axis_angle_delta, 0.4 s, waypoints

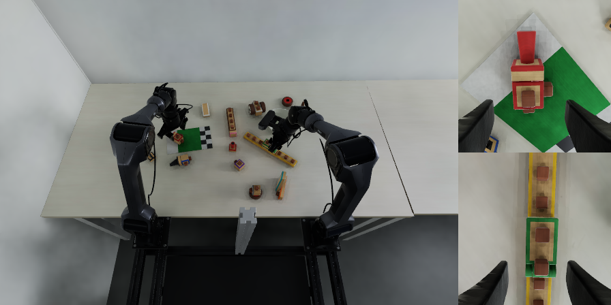R 347 -159 83, 12 19 -97, 83 -56 -1, 49. L 400 253 70, 0 1 -100, 82 -57 0, 62. Camera -170 16 934, 48 1 -88, 2 -100 0

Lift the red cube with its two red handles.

right position: 0.0 0.0 0.0; gripper: 4.9
left position: 0.4 0.0 0.2; rotation: -0.23 -0.04 0.97 3.1; gripper: 6.3
